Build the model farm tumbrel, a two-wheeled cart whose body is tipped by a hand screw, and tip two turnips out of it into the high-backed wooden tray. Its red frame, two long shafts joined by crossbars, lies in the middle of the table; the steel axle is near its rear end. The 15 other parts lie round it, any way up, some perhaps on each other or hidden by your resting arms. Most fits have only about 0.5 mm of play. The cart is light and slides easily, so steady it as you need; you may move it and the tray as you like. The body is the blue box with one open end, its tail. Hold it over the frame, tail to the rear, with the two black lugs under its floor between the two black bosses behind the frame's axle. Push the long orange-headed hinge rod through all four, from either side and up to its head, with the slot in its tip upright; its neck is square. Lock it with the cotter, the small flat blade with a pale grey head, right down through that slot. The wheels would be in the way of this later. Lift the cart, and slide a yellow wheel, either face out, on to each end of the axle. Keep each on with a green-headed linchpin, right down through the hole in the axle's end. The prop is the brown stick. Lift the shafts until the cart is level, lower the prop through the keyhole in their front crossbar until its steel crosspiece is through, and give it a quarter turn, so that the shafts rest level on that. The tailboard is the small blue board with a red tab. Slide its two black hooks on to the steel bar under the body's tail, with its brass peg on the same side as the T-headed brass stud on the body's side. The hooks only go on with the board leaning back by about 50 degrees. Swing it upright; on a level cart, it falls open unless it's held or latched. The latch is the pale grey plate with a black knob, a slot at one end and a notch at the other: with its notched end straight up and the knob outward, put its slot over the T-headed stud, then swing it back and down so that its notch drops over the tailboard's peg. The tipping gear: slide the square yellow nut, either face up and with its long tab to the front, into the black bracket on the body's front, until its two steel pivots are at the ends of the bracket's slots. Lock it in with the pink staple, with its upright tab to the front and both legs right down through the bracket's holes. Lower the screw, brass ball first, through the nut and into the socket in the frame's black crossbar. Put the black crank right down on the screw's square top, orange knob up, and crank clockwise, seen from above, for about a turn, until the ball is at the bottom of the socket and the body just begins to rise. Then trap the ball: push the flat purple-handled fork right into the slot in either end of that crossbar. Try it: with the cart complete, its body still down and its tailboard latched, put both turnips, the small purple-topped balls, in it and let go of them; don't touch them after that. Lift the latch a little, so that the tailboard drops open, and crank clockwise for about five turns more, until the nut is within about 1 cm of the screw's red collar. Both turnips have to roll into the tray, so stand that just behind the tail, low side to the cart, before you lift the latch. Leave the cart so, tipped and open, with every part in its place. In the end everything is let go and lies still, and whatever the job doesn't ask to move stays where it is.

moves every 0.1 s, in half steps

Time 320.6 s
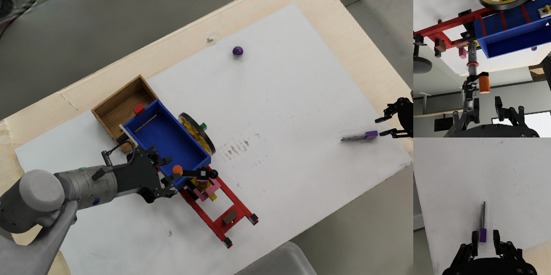C572 R606747335430571490477491597024e652642287 L494698300562571533458495591025e429628206

R512518503491508496500
R508514501493506497500
R507516498493506495500
R507514498493508497500
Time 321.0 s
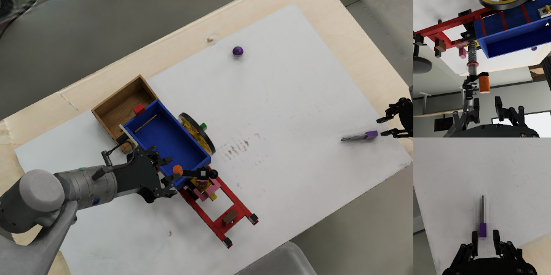C572 R608749335431572490482496598024e651643288 L494698300562571533458495591025e429628206

R507514498491508496500
R507516498491506494500
R504512500494504498500
R501506498
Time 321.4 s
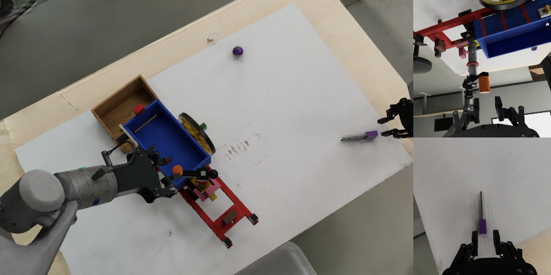C572 R609751336432573490486501599024e650644289 L494698300562571533458495591025e429628206

R501504496
R501504498
R501504498
R499504497
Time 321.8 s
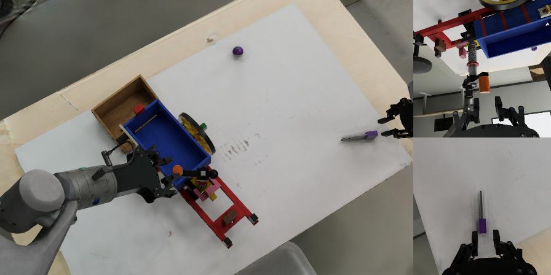C572 R609751336432573490486501599024e650644289 L494697300562571533458495591025e429628206

R500504496
R500504496
R499502497
hold
hold
R501504498
R501504498
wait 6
R494508498
R487516495
R487520495
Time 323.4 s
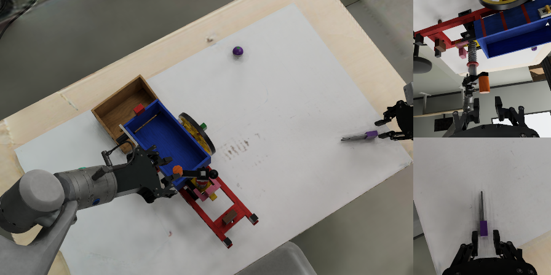C572 R607753335432573489486501599024e649645289 L494697300562571533458495591025e429628206

R489522496
R490522498501502498494
R491520496501502498494
R493514495
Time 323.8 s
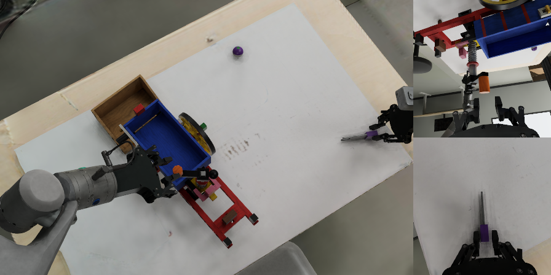C572 R606757335433573490487501599019e648647290 L494697300562571533458495591025e429628206

R494512498
R497508501
R498506499
R498502499500500500481
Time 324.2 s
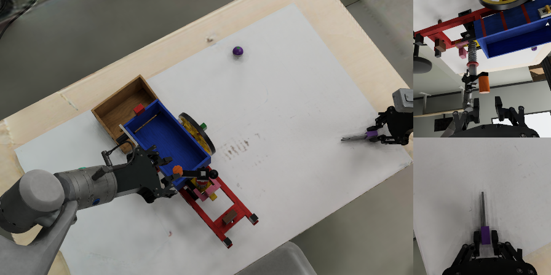C572 R605759334433573490487501599015e648648291 L494697300562571533458495591025e429628206

R500500500500500500481
R499500502500500500489
R499500502500500500489
R499500502500500500489
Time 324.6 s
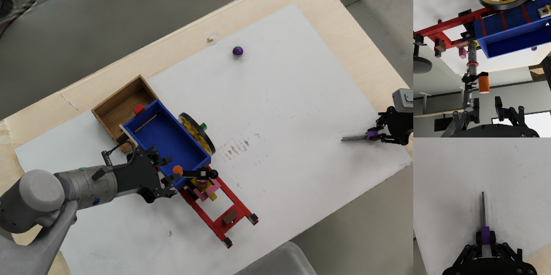C572 R605759334433573490487501599012e648648291 L494697300562571533458495591025e429628206

R499494502
R499488502
R499478502
R501470503
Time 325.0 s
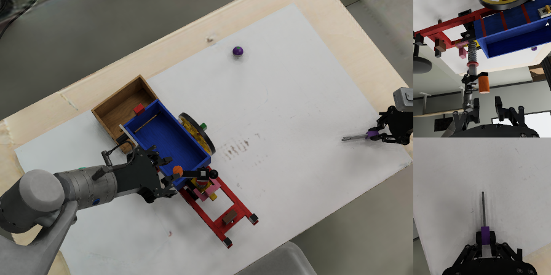C572 R605756334433573489487502599012e649646290 L494697300562571533458495591025e429628206

R500462504
R500456504
R500472506
R500488504
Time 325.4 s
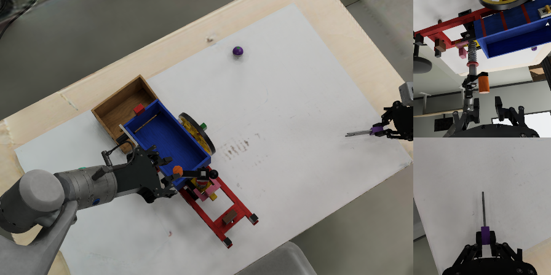C572 R605751334433573490487502599012e651642288 L494697300562571533458495591025e429628206

R499496502
R499498502
R500498504
R500498504
R501498503
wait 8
R491494501505496504490 L508486490496496505500
R486488499510492508490 L516472483493494508500
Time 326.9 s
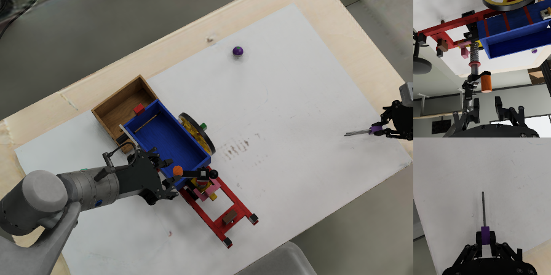C572 R604749334432572490485499599012e651642287 L494696298560573532456497590025e429627206

R474484496515488512490 L530474469490494513500
R467484496519486516490 L539490457486490518500
R462486492519486516490 L545510451484490517500
R463490490517486516490 L545526451486492518500
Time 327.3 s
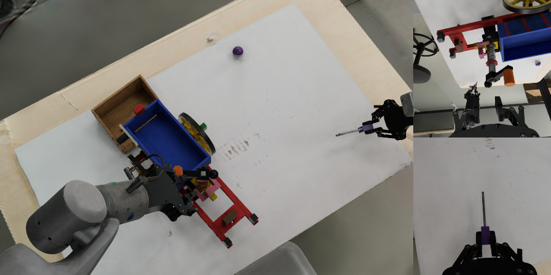C572 R597746334425565493476482595012e651642287 L501696290548583529449500586025e430623206

R467492491514488514490 L539530457487494516500
R464496492515490512490 L537538461489494513500
R460496493518490514490 L536548463489492513500
R459494490516490513490 L538554459489494513500
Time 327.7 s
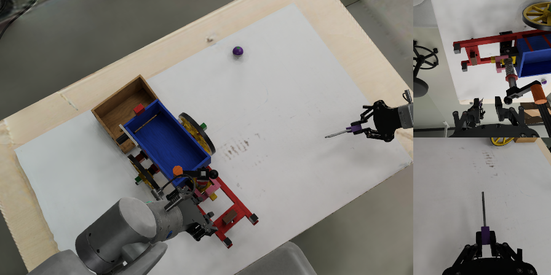C572 R589744333419558495471467590012e651643288 L508704282537590525443501582025e431624213

R457496489516490513490 L536556465491496512500
R454496490518490514490 L532562468489494511500
R454498490518490514490 L530562469489494511500
R456498491518490514490 L529566471492496510500e525508551
